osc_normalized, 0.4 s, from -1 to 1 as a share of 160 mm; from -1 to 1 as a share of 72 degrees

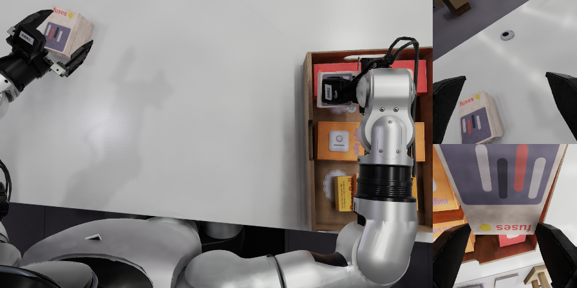R 280 -362 113, 23 -13 -96, 97 -1 23, 57. L 380 128 164, 75 -47 -46, -61 -76 -22, 76. Camera 147 -198 740, 7 13 -99, 1 -99 -13

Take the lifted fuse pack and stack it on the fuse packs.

[0.227, 0.626, 0.013, 0.103, -0.184, 0.019, -0.01, -0.189, -0.653, -0.006, 0.232, -0.113, -0.327, -0.99]
